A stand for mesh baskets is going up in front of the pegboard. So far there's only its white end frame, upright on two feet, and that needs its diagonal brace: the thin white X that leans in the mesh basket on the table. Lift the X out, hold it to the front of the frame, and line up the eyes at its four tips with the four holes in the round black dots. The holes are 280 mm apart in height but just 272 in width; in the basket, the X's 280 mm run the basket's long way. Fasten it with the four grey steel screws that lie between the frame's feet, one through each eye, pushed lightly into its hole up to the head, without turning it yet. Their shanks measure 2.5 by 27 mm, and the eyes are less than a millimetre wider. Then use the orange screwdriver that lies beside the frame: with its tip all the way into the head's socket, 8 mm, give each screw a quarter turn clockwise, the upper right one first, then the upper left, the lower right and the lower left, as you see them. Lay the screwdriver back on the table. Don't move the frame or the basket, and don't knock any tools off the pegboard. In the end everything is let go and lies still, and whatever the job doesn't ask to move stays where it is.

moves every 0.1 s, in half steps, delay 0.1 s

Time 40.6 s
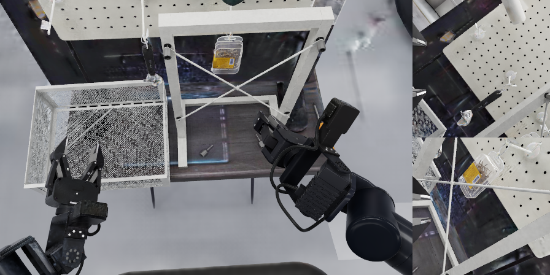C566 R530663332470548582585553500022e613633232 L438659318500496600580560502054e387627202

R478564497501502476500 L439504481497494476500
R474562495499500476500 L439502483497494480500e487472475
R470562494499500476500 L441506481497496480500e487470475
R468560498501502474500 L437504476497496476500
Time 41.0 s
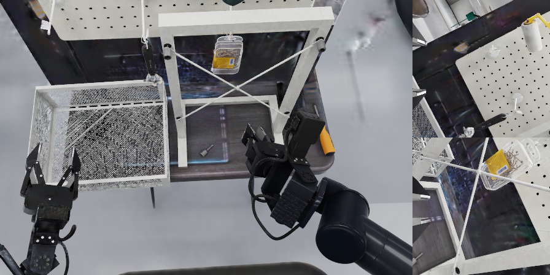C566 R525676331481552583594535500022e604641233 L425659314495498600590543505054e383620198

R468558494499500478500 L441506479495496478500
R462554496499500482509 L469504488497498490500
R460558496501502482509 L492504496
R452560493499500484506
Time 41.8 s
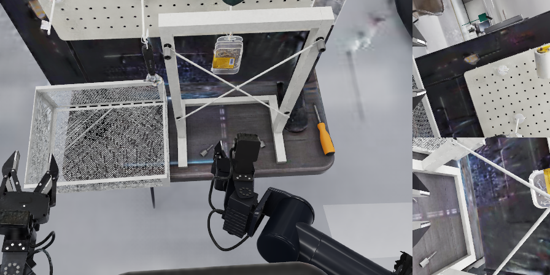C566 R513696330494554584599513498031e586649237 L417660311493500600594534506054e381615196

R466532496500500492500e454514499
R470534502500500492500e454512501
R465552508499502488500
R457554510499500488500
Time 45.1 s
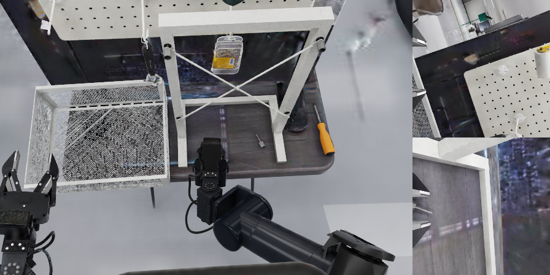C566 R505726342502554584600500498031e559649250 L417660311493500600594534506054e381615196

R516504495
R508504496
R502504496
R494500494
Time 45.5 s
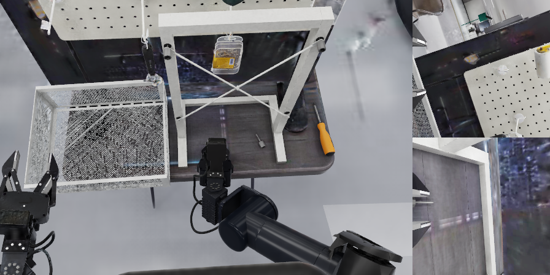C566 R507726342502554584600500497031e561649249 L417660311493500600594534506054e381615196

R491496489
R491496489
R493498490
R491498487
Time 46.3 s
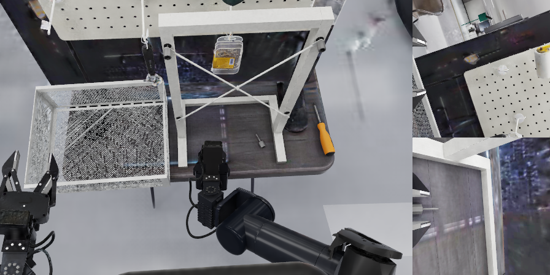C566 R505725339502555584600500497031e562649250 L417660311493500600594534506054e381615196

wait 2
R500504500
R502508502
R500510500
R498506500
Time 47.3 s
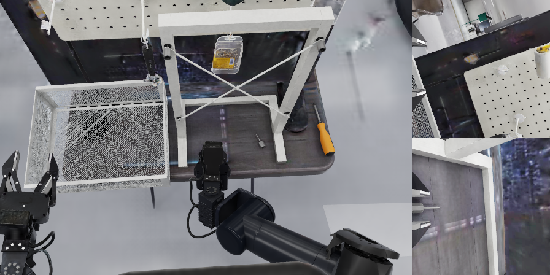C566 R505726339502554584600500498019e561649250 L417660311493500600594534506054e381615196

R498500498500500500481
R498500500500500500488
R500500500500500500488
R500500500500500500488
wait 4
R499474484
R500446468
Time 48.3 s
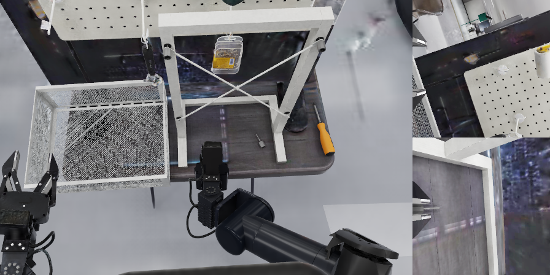C566 R505725339503554584600499497013e562649250 L417660311493500600594534506054e381615196

R489434451500498506490
R481436441500498508490
R476454457499496522490
R475470479498496534490
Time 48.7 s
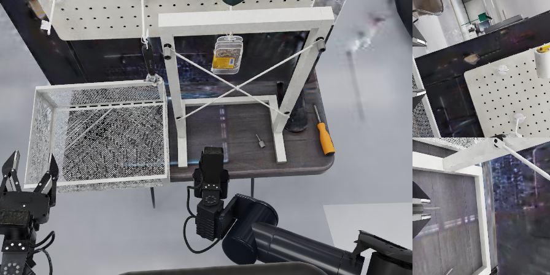C566 R502712329497555584600508499013e574649247 L417660311493500600594534506054e381615196

R484476493498498536490
R478472497498498536490
R478472499498498536490
R476470501500498536490
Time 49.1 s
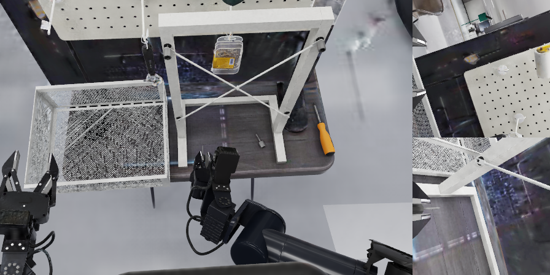C566 R497706328481553583594534500013e578650243 L417660311493500600594534506054e381615196

R478472501500498536490
R476472501498498536490
R478474501498498536490
R478472501500498536490
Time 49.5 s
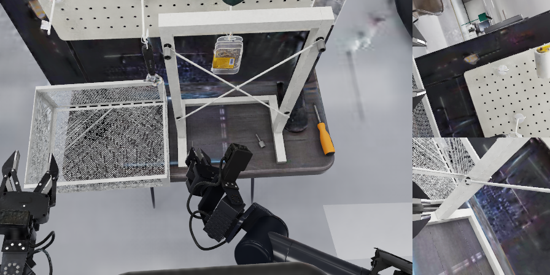C566 R492700329465546582581558502013e580651240 L417660311493500600594534506054e381615196

R482476501498498536490
R482478503498498536490
R487482515499500524490e489506487
R491490520499500512490e484504499
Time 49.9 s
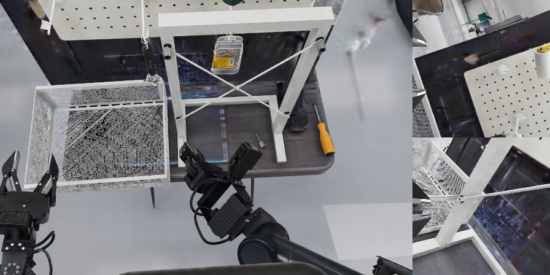C566 R489696329455538581567574503013e579651237 L417660311493500600594534506054e381615196

R493492522500500506490
R493496518500500504490
R493490518
R495494516500500504490
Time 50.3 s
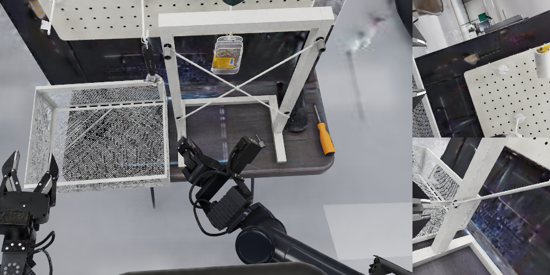C566 R487694333453536581563578502013e577652238 L417660311493500600594534506054e381615196

R495494514
R495496514
R495496514
R497496510
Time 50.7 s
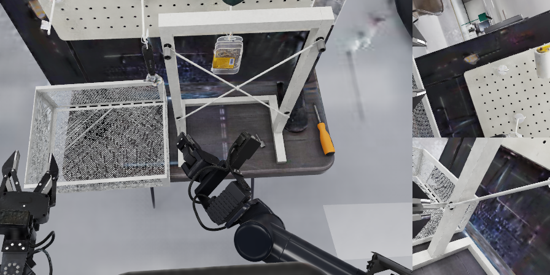C566 R486694336453535581562578502013e576652239 L417660311493500600594534506054e381615196

R500498504
hold
hold
R498498508
R497498512
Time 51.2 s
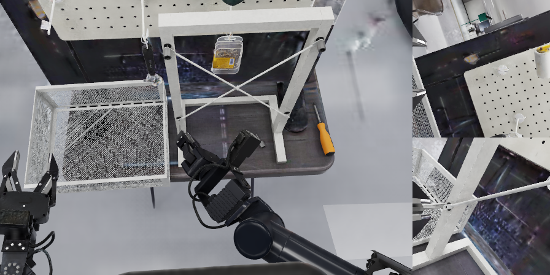C566 R486694336453535581562578502013e576651240 L417660311493500600594534506054e381615196

R497496514
R497498514
R497498512
R497498512
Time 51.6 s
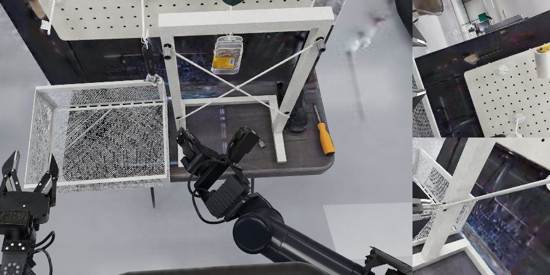C566 R486694339453535581562578502013e575651241 L417660311493500600594534506054e381615196

R498498506
R498498504
hold
hold
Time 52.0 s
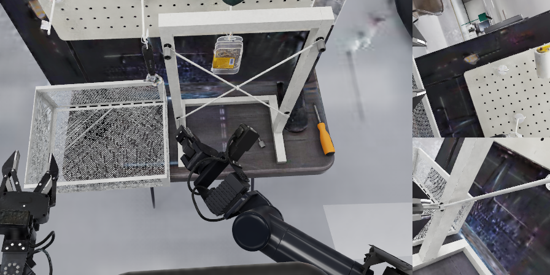C566 R486694340453535581562578502013e574651242 L417660311493500600594534506054e381615196

R498496500
R498496500
R498498502
R498500504
R500500506
R500498506
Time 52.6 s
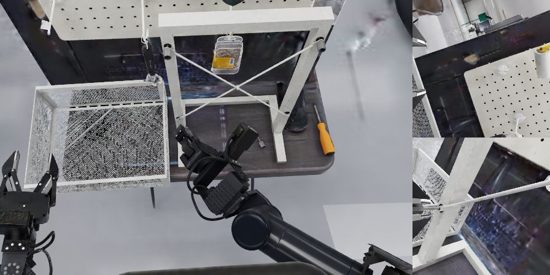C566 R486693340453535581562578502013e574651242 L417660311493500600594534506054e381615196

R500498508
R499498510
R500498508
Re503496510
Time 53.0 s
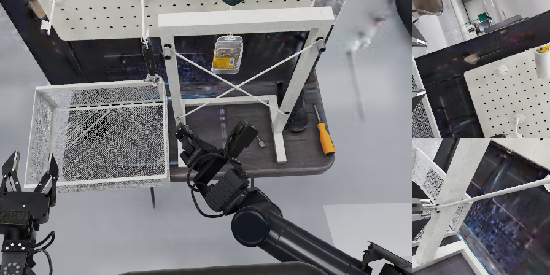C566 R486693342453535581562578502013e574651243 L417660311493500600594534506054e381615196

Re504496508
hold
hold
hold
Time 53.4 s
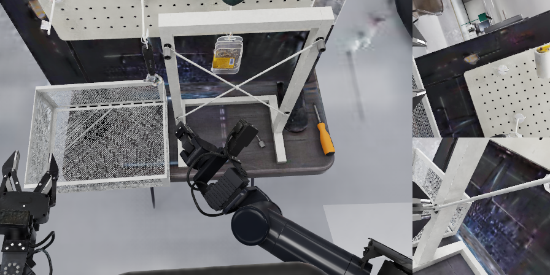C566 R486693342453535581562579502013e574650244 L417660311493500600594534506054e381615196

R500500506
R499500512
R499500510
R499498512
R499498514
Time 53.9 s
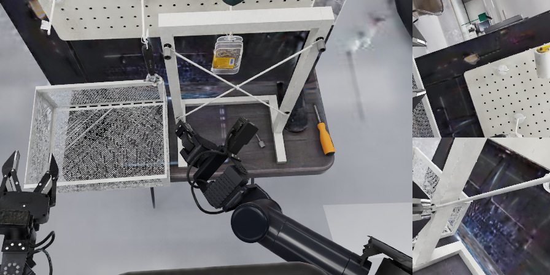C566 R485693344453535581562578502013e573650245 L417660311493500600594534506054e381615196

R499498512
R499500510
R500500508
R500498508
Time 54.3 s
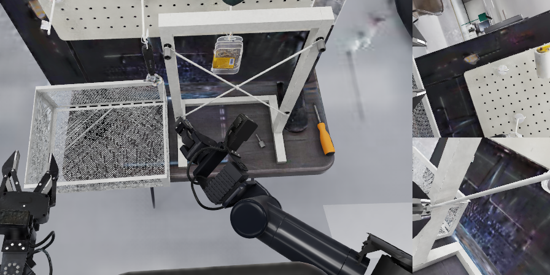C566 R485693345453535581562578502013e572650247 L417660311493500600594534506054e381615196

R500498506e501494514
R500498504e503494512
hold
hold
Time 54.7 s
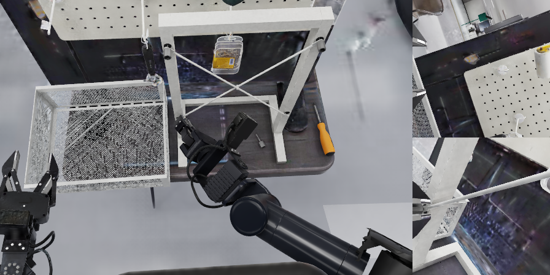C566 R485693346453535581562578502013e573649248 L417660311493500600594534506054e381615196

hold
R500500502500500500514
R500500502500500500510
R500500502500500500508
hold
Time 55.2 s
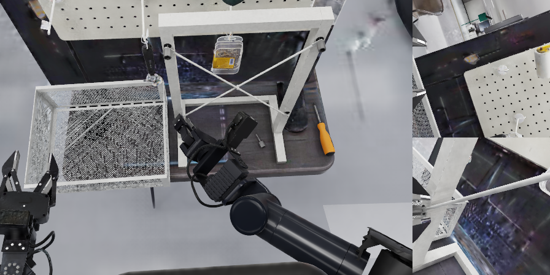C566 R485693346453535581562578502022e573649248 L417660311493500600594534506054e381615196

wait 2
R499500480
R502500460
R511510443498500496509
R519512439498502494509
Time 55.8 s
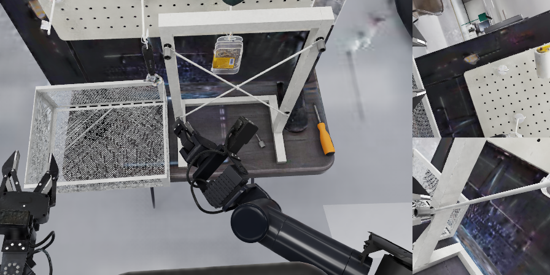C566 R486693342453535581562578502023e575649246 L417660311493500600594534506054e381615196

R542518462497506482506
R561524483496508470500
R570520498498508466500
R568518498500508466500
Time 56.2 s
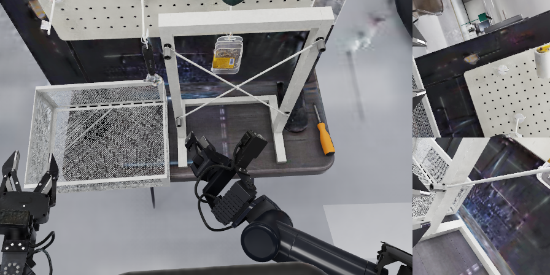C566 R498697336466545583576565497031e582649243 L417660311493500600594534506054e381615196

R568520498498508464500
R568522498498508466500
R568518502498508466500
R570520498498508464500
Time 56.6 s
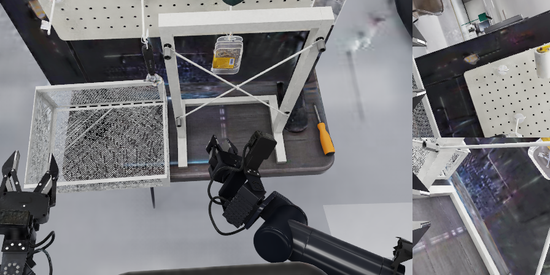C566 R511701335482552584588546491031e587647243 L417660311493500600594534506054e381615196

R568516500500508466500e514496495
R570520500498510466500e512498493
R572524500496510466500
R572522502496510466500
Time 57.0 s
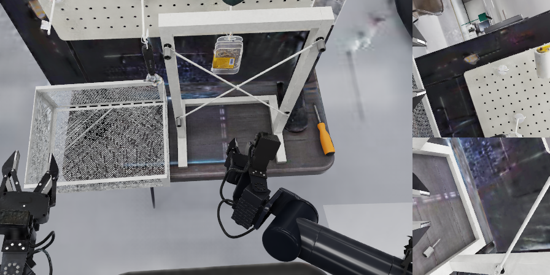C566 R527706335503556583597519484031e590645244 L417660311493500600594534506054e381615196

R563526512498508468500
R551530517499506474500
R533520512499504484500
R517518517500502494500
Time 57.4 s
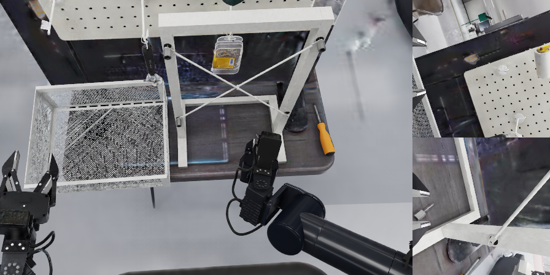C566 R537710338517555582598502479031e590644246 L417660311493500600594534506054e381615196

R511522523
R511522523
R509514521
R507510516
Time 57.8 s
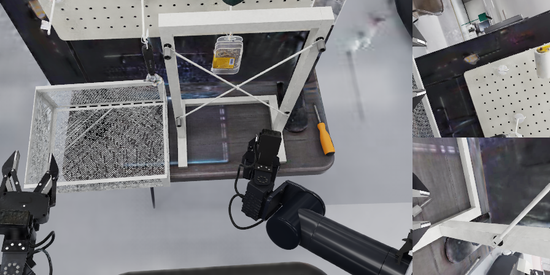C566 R539715341518554582598500479031e587645247 L417660311493500600594534506054e381615196

R505510514
R505510512
R505508512
R505508512
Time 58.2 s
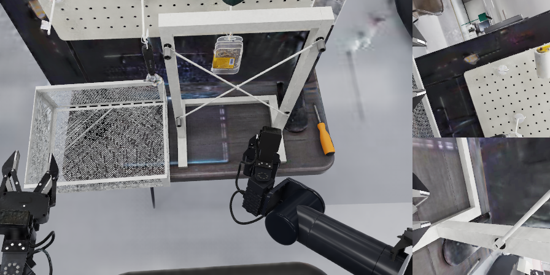C566 R539717344518554582598500479031e585645248 L417660311493500600594534506054e381615196

R505506510
R504504506
hold
hold
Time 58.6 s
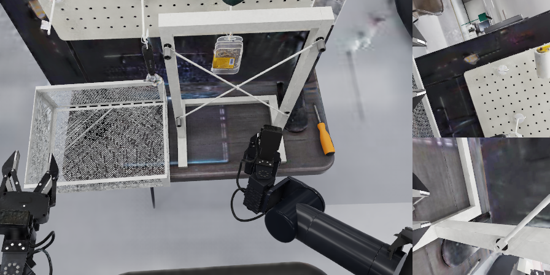C566 R540718345518554582598500479031e583646249 L417660311493500600594534506054e381615196

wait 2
R501516510
R501534518
R503536512
R504530508
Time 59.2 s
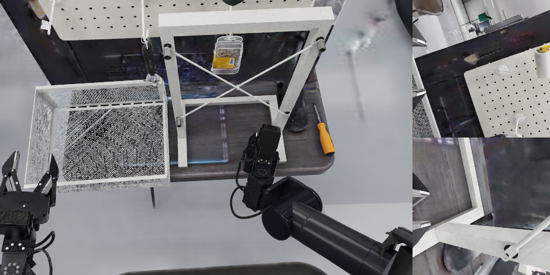C566 R540723348518554582598501479031e579647250 L417660311493500600594534506054e381615196

R502522504
R498514502
R492506504
R486502503
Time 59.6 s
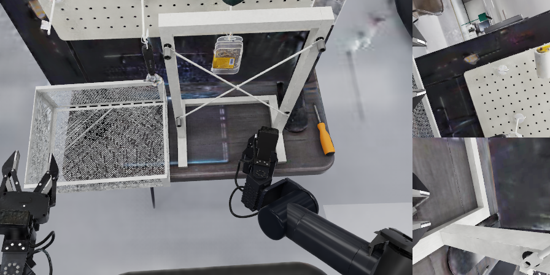C566 R540726348518554582598500478031e575647250 L417660311493500600594534506054e381615196

R482500505
R482500503
R482500503
R484500503
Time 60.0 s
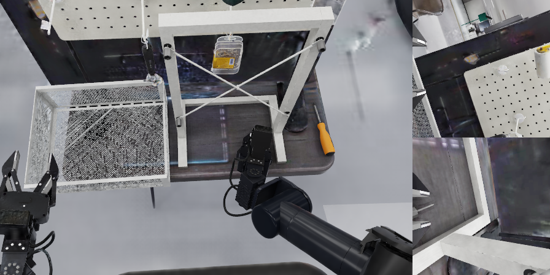C566 R536727349518554582598501479031e572648251 L417660311493500600594534506054e381615196

R492500502
hold
hold
R504498494
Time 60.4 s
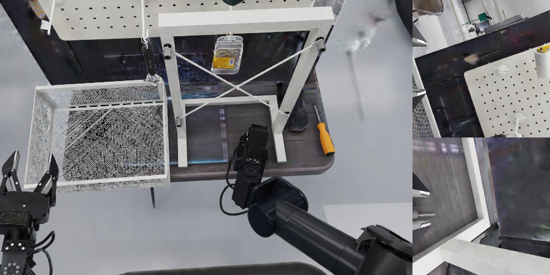C566 R534726350518554582598501479031e571648251 L417660311493500600594534506054e381615196

R507496490
R505498490
R505498486
R507496486
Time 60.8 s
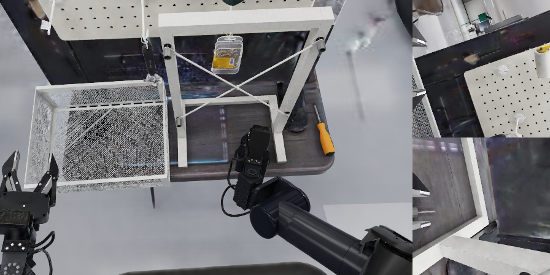C566 R535725349518554582598500478031e572648251 L417660311493500600594534506054e381615196

R507500486
R500502492
R498502494
R500502496
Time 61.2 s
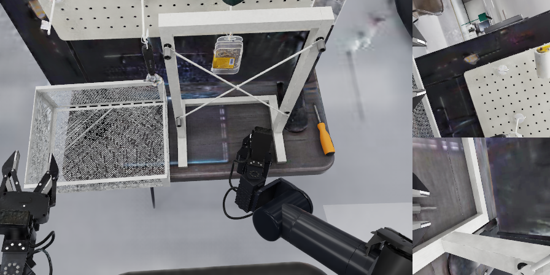C566 R536724347518554582598500478031e575648250 L417660311493500600594534506054e381615196

R500502496
R502504496
R500504496
hold
hold
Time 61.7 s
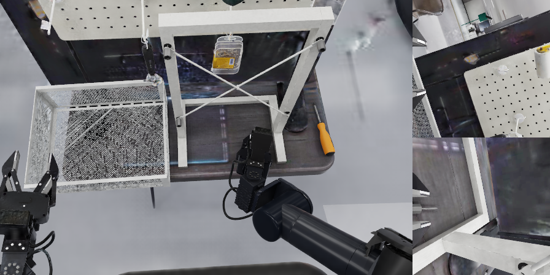C566 R536725347518554582598500478031e575648250 L417660311493500600594534506054e381615196

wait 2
R500506502
R500510502
R498508502
R496504502
R498502502
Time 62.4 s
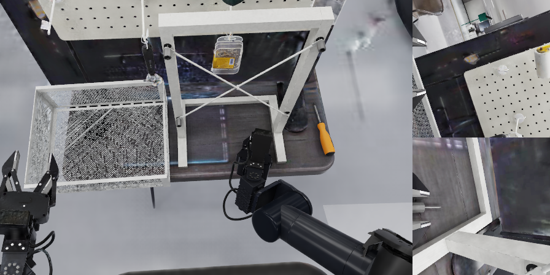C566 R536727347518554582598500478031e573648250 L417660311493500600594534506054e381615196

R498500502
R498498502500500500470
R498498502500500500470
R498500502498500500481
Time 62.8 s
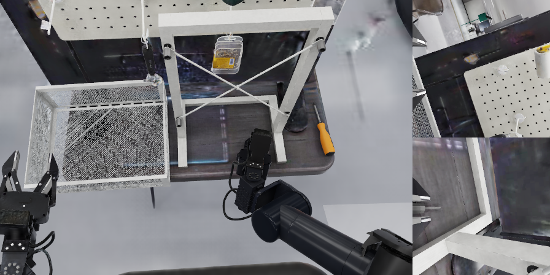C566 R536727347518554582598500479013e573648250 L417660311493500600594534506054e381615196

R500500502498500500488
R500500500500500502488
R500500500500500502488
hold
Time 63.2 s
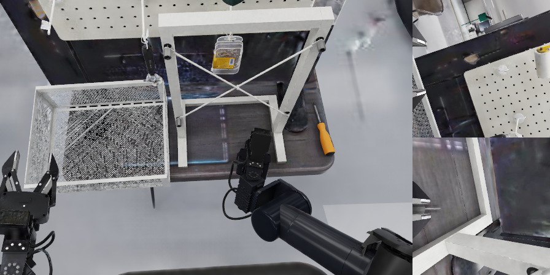C566 R536727347518554582598500479013e574648250 L417660311493500600594534506054e381615196

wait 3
R497472484
R492444465
R491432451502498504490
R495434440501494510490
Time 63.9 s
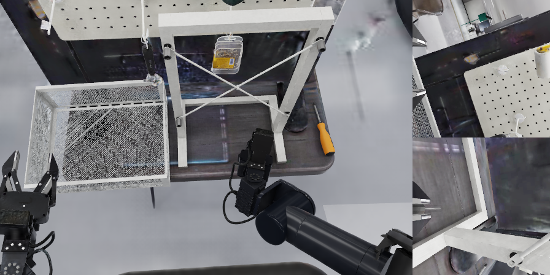C566 R536717341518554582598501478013e583646247 L417660311493500600594534506054e381615196

R509450454501490522490
R517464477502488534490
R531464490504490536490
R537464492504490536490
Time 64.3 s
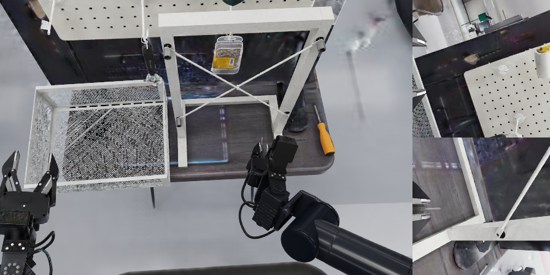C566 R538710335502556583597519485013e597642241 L417660311493500600594534506054e381615196

R539464492504490536490
R540464494504490534490
R538464494502488534490
R538464494502490534490e546466467
